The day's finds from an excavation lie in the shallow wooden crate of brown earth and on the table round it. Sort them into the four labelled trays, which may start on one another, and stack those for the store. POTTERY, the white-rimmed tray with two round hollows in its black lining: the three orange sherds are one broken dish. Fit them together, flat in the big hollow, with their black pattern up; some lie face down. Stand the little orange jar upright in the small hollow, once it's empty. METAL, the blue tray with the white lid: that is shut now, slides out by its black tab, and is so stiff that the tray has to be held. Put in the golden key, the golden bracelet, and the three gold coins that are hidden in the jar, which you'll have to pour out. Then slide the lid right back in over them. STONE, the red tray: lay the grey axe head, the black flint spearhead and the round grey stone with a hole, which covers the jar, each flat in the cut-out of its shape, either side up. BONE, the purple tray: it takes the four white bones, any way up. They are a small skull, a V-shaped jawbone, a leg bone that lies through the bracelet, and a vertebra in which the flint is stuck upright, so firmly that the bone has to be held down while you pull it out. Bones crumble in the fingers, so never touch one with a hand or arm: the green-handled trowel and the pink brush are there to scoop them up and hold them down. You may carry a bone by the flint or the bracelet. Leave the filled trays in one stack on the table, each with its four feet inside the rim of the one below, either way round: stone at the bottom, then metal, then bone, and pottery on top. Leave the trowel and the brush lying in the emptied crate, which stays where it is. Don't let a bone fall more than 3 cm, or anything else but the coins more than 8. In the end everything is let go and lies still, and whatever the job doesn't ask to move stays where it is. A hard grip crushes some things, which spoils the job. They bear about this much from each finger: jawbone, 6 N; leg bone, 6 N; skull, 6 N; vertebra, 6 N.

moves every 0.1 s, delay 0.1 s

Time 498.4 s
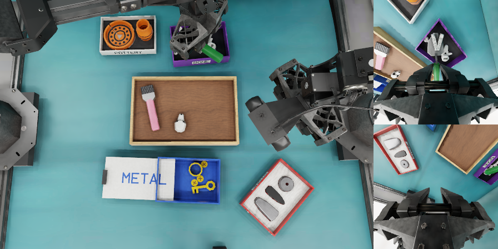C578 R550636284500600497450502587032 L505652327505600496565500576018

L500493504
L499494504
L500494503
L499496504
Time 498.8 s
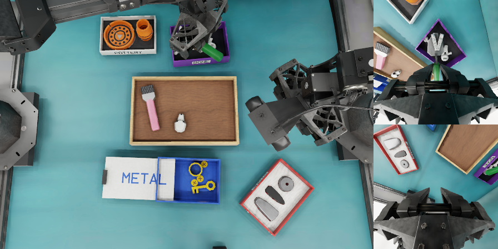C578 R550636284500600497450502587032 L505651328506600496564499576018

L499498502
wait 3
L500499500
L500499499
L502497498
L502496498502500501490
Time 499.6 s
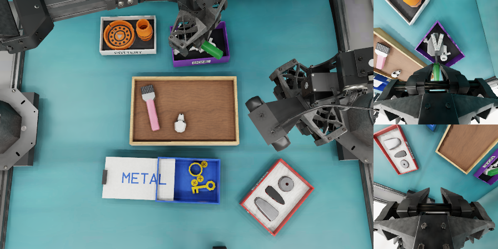C578 R550636284500600497450502587032 L505650329506600496564499577018

L504498498503500503490
L507498497505501504490
L508502495505501505490
L507510494505501507490
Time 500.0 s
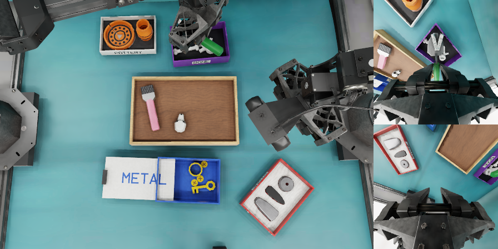C578 R550636284500600497450502587032 L505647329503600501564497577018

L507512494504501506490
L506514497503500505490
L504511499500500502490
L503510500498499499490
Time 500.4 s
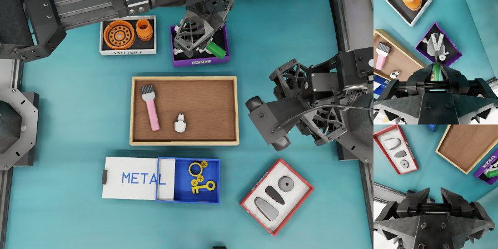C578 R550636284500600497450502587032 L507649329499600504565498576018

L502508500496500497490
L499507502495500496490
L498504504496499495490
L498500504497499495490
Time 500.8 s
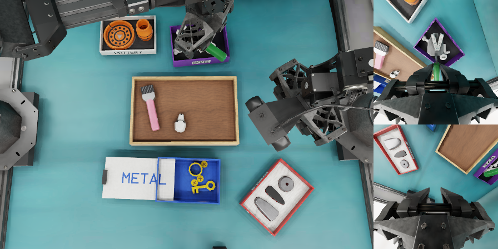C578 R550636284500600497450502587032 L507651328502600500565499576018

L500498501498500496490
hold
hold
hold
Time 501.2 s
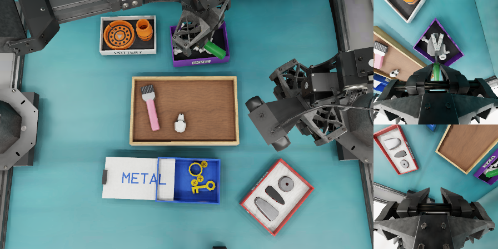C578 R550636284500600497450502587032 L507650329506600497565498576018

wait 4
L499501501498500498490
L498502501497500497490
L497503502496499495490
L497503504494499492490
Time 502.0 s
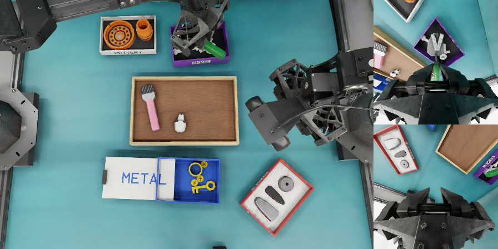C578 R550636284500600497450502587032 L507651328509599495565498576018

L497504503493500491490
L497505503493499490490
L496504504492498490490
L497502503492499490490
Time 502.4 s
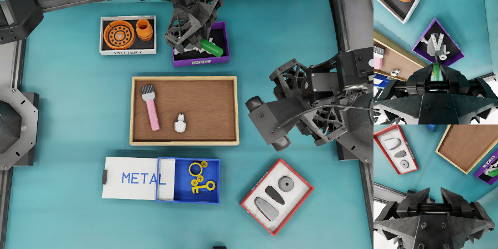C578 R550636284500600497450502587032 L505652330519597487565497576018

L497498503492499491490
L496496503492499491490
L496494503491499491490
L496494503491499491490
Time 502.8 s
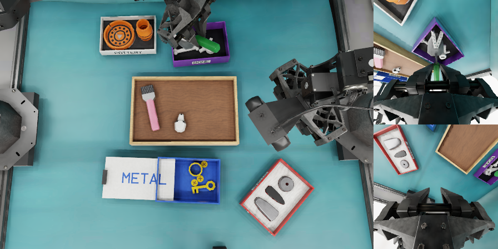C578 R550636284500600497450502587032 L504651331530593478565497576018

L497493502491499491490
L499494501491499490490
L502495498493499492490
L505496496494499494490
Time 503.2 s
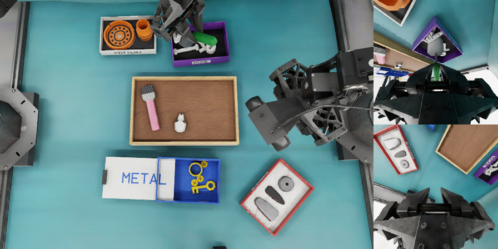C578 R550636284500600497450502587032 L503649332540586470564497577018

L509498492496499497490
L511499488497500498490
L512500487
L515499486
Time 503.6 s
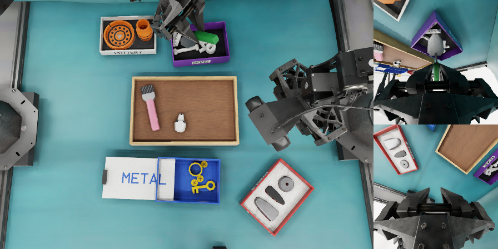C578 R550636284500600497450502587032 L504647331544584468563497577018

L515500487
L515499488
L513500489500500501490
L512499490500500502490
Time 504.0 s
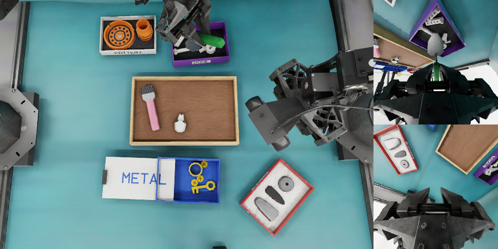C578 R550636284500600497450502587032 L508645328545583468563496577018

L513498490503500506490
L512498490506500509490
L511502489508501511490
L511506489508501512490
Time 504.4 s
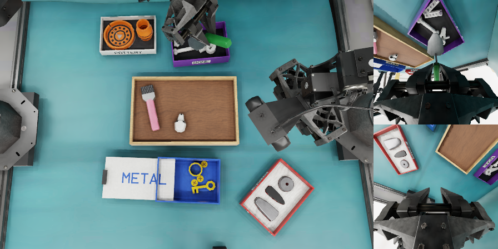C578 R550636284500600497450502587032 L510642326540588473562496578018

L510507491508501512490
L508508493506501509490
L507508494505501508490
L506509495504501508490
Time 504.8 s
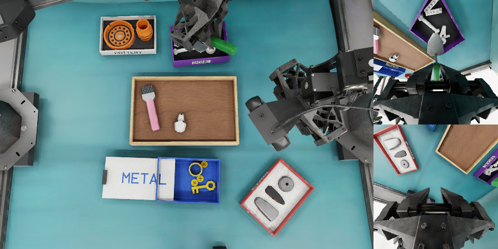C578 R550636284500600497450502587032 L512641324529594481564496577018

L505508495503501506490
L504509495501501503490
L504509496
L504510496
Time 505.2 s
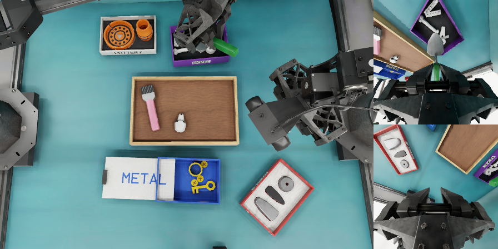C578 R550636284500600497450502587032 L513641324524596485564496576018

L504509496
L504510496
L503507497
L503504497
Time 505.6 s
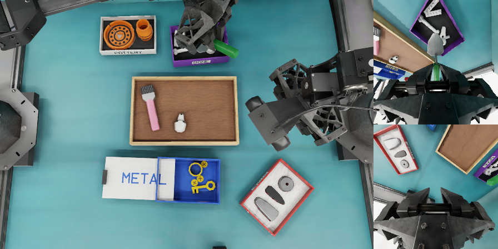C578 R550636284500600497450502587032 L513643323524596484564497576018

L502501499
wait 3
L500497500
L500495500
L499492499502504500490
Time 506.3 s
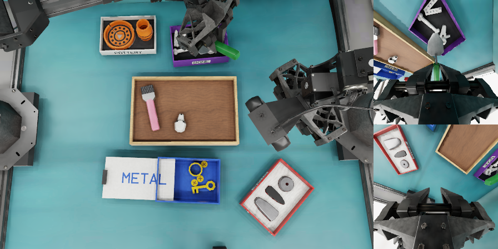C578 R550636284500600497450502587032 L514643323524596484564497576018

L498490499503508500490
L497491499505514499490
L497491499507518499490
L497492498508520498490
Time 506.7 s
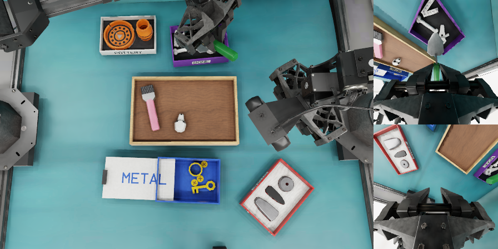C578 R550636284500600497450502587032 L513642323521597485573495569018

L496492498509521498490
L495494497508522499490
L494493497508522499490
L494492497508522498490
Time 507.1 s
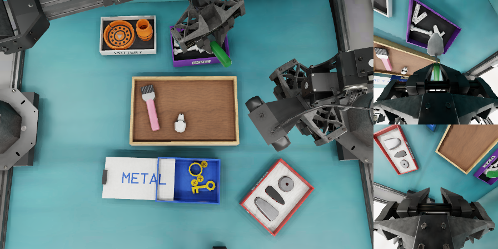C578 R550636284500600497450502587032 L511643323519597488588489547018

L494492497508521498490
L494492496508522499490
L494492497508522499490
L494492498508522499490
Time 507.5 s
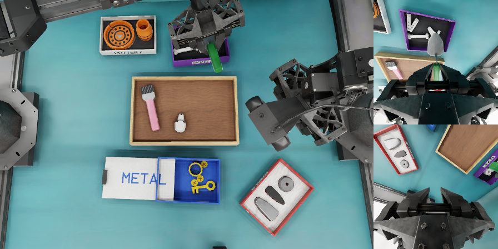C578 R550636284500600497450502587032 L509644323517598492597485517018

L495492498508522499490
L494492498508522499490
L494492497508522499490
L494492497507522500490
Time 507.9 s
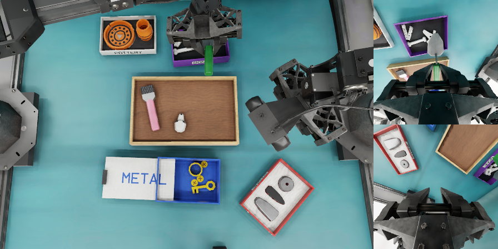C578 R550636284500600497450502587032 L508645323515599495599485492018

L495492497507522500490
L494492497507522500490
L494493497507522500490
L494491497507522500490
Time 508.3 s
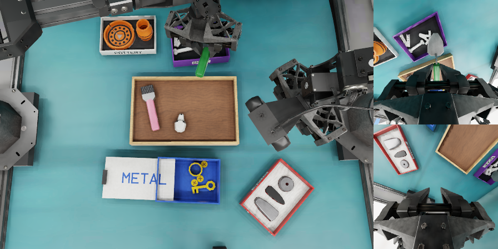C578 R550636284500600497450502587032 L507645323513599498593487465018

L495492498507522499490
L494492498507522500490
L494492498506522500490
L494492498506522501490
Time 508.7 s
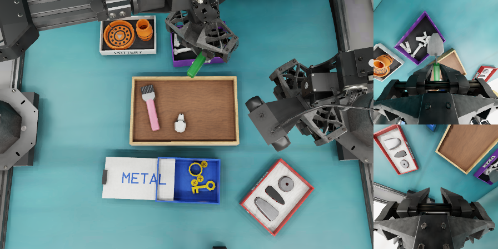C578 R550636284500600497450502587032 L506645323512599501580491440018

L495492497506522500490
L494493497506522501490
L494493497506522501490
L494493497506523501490
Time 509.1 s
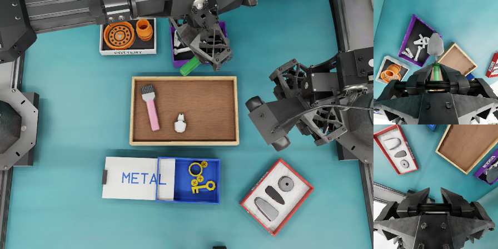C578 R550636284500600497450502587032 L506645323511599504560497420018

L495492497506523501490
L496492499504514500490
L497492499502506499490
L498491500
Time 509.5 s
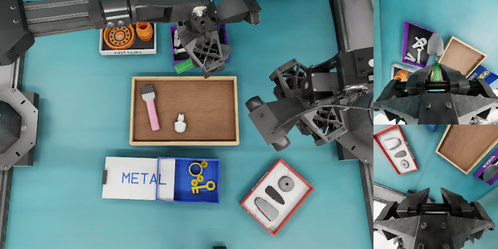C578 R550636284500600497450502587032 L505646323510599506542501409018

L498491501
L498492501
L498492501
L499493500
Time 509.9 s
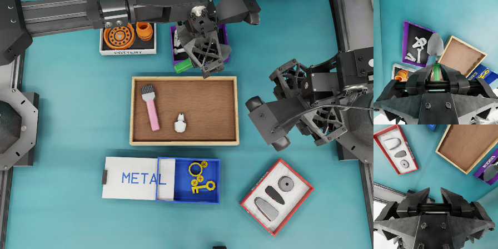C578 R550636284500600497450502587032 L505645322510599506541502409018

L500496501
L500498500
hold
L498500499502508501490
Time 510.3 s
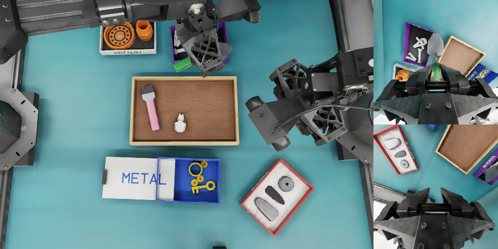C578 R550636284500600497450502587032 L505643322511599507540502408018

L497501498503516502490
L496501497504520503490
L497502495504521503490
L496502495504521503490
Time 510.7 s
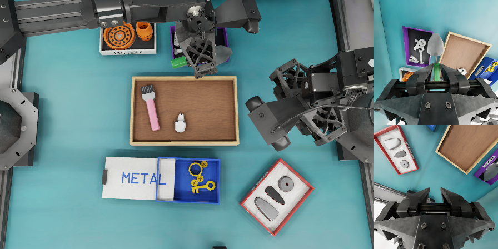C578 R550636284500600497450502587032 L504643323511599508522506403018

L496501496504521503490
L496502496504521504490
L496502496503521504490
L495502495503521504490
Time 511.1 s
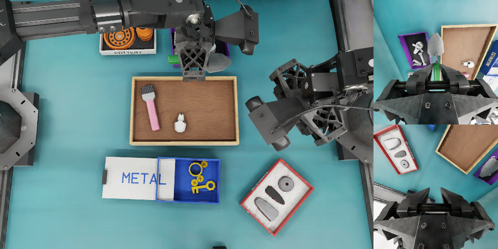C578 R550636284500600497450502587032 L504644321509599511491511401018

L496502495503521504490
L495503496503521504490
L496502495503521504490
L495502496503521505490
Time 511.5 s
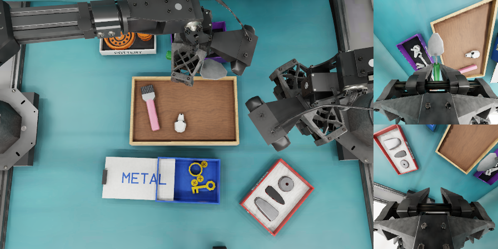C578 R550636284500600497450502587032 L503644320508599512467514407018

L495503495503522505490
L495503495502521505490
L495504496502521505490
L494504495502521505490
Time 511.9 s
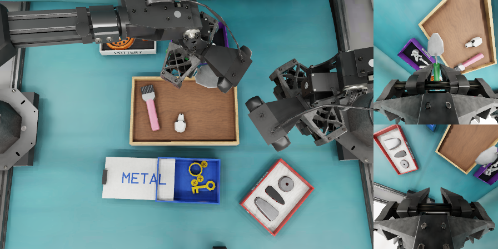C578 R550636284500600497450502587032 L503645318506599513441514420018

L494502496502521505490
L496502495502521506490
L495503495502521506490
L494503495502521506490
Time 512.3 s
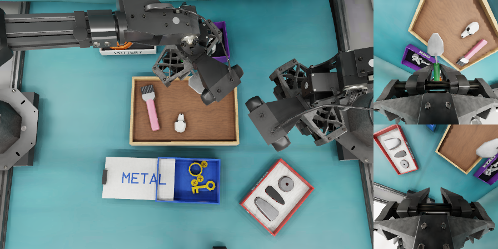C578 R550636284500600497450502587032 L502645317505599515421512440018

L494504495502520506490
L494504496501520506490
L495504496501521506490
L495503496501521507490
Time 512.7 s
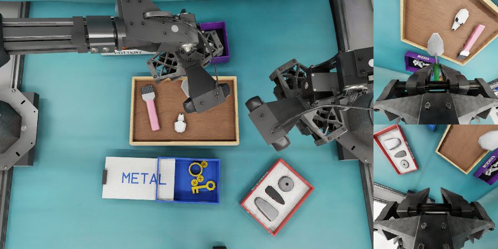C578 R550636284500600497450502587032 L501646315502599516407508464018

L494504496501521507490
L494505496501519507490
L494507495501518507490
L494509497500513505490
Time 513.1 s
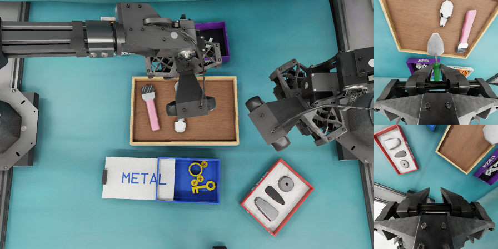C578 R550636284500600497450502587032 L500646313500598517401502489018

L496510498500509504490
L496509498500505503490
L497508498500502502490
L498509498
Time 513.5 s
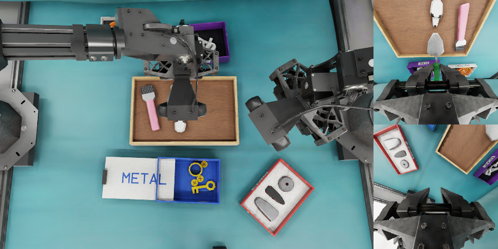C578 R550636284500600497450502587032 L499648312499598518400499500018

L498508498
L498507499
L498506499
L498506499
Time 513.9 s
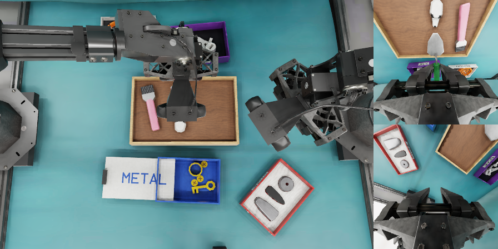C578 R550636284500600497450502587032 L499649312499598518400499501018

L498506499
L498505499
L498505499
L498505499
L498505499
L499504499
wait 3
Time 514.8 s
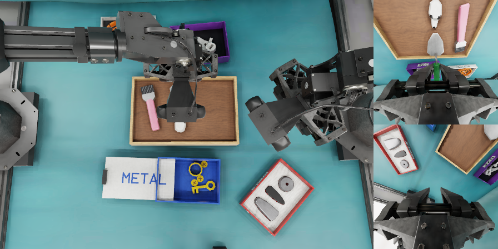C578 R550636284500600497450502587032 L498650312498598518400498501018

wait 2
L500502500
L501503500
L501507500
L501509500
L501510497
L501509497
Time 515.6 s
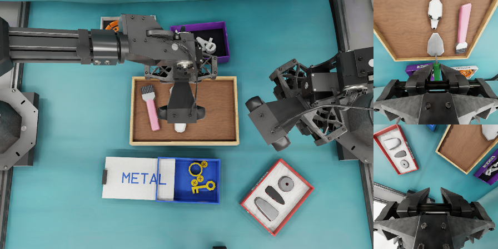C578 R550636284500600497450502587032 L498653312497598518400497500018

L502506493
L501504491
L501502488
L502502484
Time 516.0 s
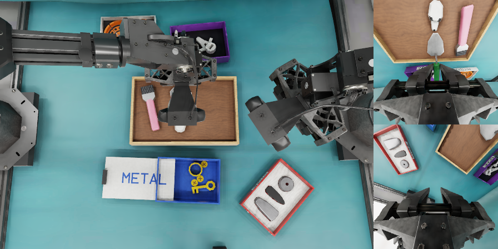C578 R550636284500600497450502587032 L498655311497598518400497499018

L502501482
L502500484
L501500486
L501499485
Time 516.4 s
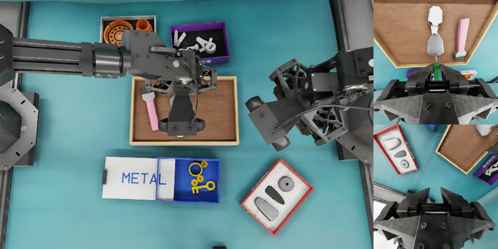C578 R550636284500600497450502587032 L498655306497598518400497500018

L502498483
L502498482
L502498485
L501498487
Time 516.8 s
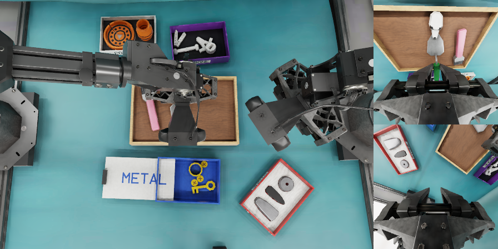C578 R550636284500600497450502587032 L498656301497598518400497500018

L501497489
L501498489
L501497488
L501498488
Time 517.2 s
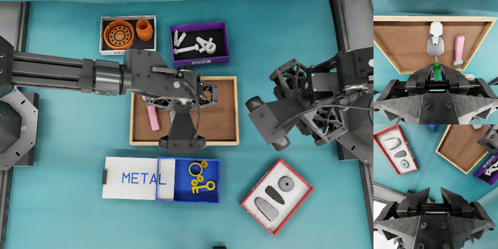C578 R550636284500600497450502587032 L498656298497598518400497500018

L501497488
L501497489
L500497489
L501497491
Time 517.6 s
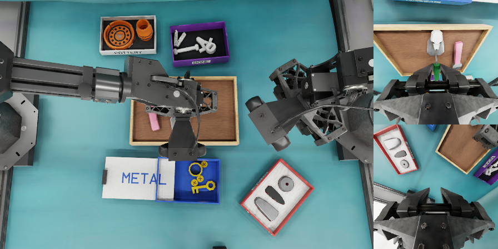C578 R550636284500600497450502587032 L498657294497598518400497500018

L501496494
L501496496
L501494500
L500493503
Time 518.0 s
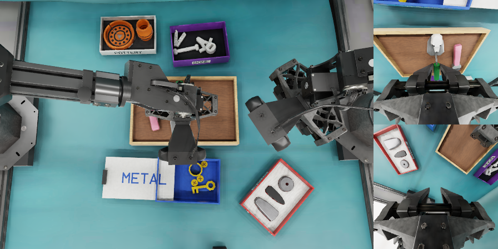C578 R550636284500600497450502587032 L498657293497598519400497501018

L500491504498500500490
L501490506
L503490508495500498490
L504491510493500497490
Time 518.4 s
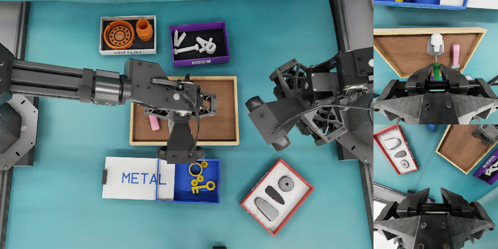C578 R550636284500600497450502587032 L497657293495598517400494501018

L505493510490499497490
L506494510490499497490
L506495507491499497490
L506496506492499497490
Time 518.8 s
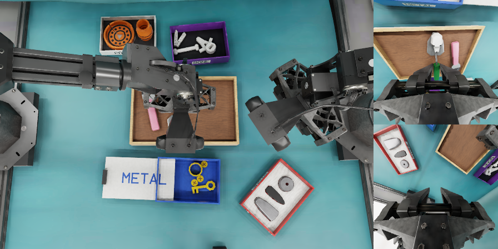C578 R550636284500600497450502587032 L497657294495600506400495502018

L505497504495499497490
L505497504498499498490
L504496504
L504496504
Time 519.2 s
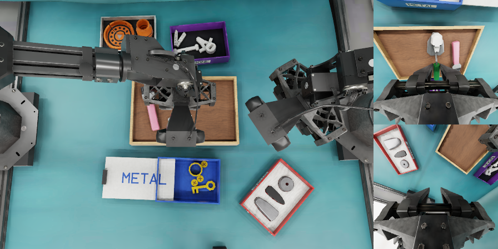C578 R550636284500600497450502587032 L497657295496600501400496501018

L505496503
L504497504
L503497503
L502498503
L502499501
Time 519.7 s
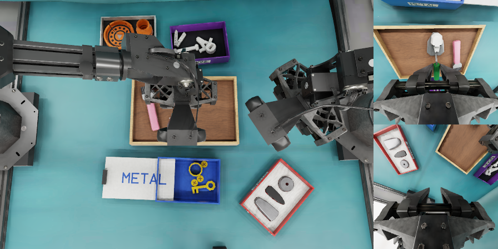C578 R550636284500600497450502587032 L498656296497600501400497501018

hold
hold
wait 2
L500499499502500500490
L500499498503501500490
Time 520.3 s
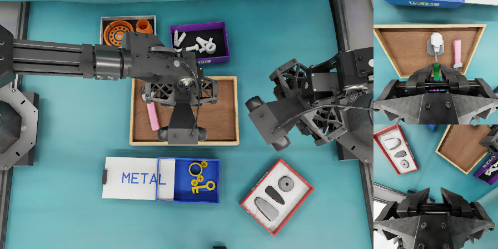C578 R550636284500600497450502587032 L499656296497600501400497501018

L500498498507501500490
L500495497510500500490
L500494495512501500490
L500492494513501500490
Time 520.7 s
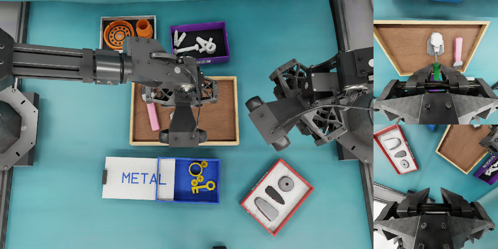C578 R550636284500600497450502587032 L499656297497600509400497500018

L500491495514501500490
L499491496514501500490
L500489497514501500490
L499490498514501500490
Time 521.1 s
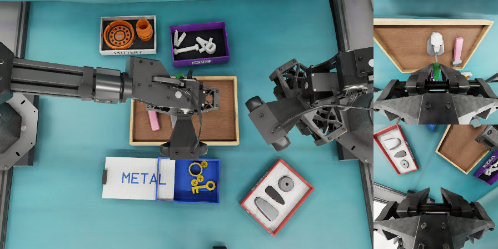C578 R550636284500600497450502587032 L499654296496597525400496500018

L500490497514501499490
L501490496514501499490
L500490494515501500490
L499491492515501501490
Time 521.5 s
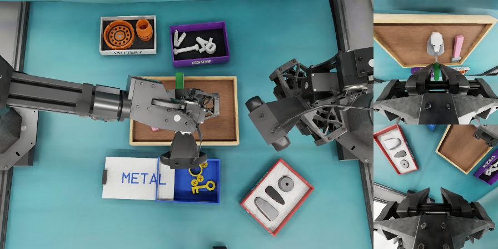C578 R550636284500600497450502587032 L499651296496592540400496499018

L500492491515501500490
L501491492514501500490
L501490494514501500490
L501491495514501500490
